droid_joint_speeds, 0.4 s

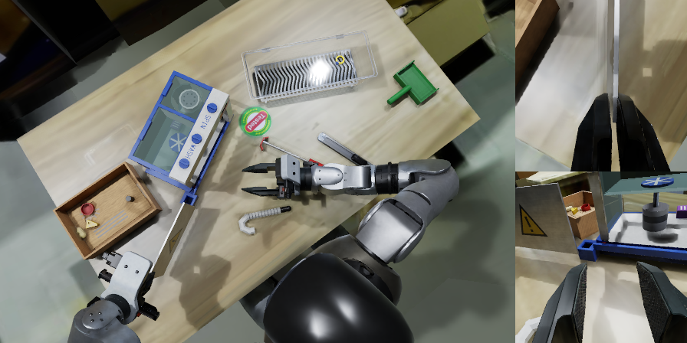R joints 10 -54 31 -27 42 -16 3, 232 -77 80, 76 64 -10, 62 -77 -16, 35. L joints -53 85 -32 -18 -29 50 -75, 251 179 116, 8 -41 -91, -96 -28 4, 3. Camera 149 -13 835, 10 -12 -99, -76 -65 0

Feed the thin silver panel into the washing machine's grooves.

[0.00, 0.00, 0.00, 0.00, 0.00, 0.00, 0.00, 0.56, -0.01, 0.00, 0.00, 0.00, 0.01, -0.02, -0.01, 1.00]
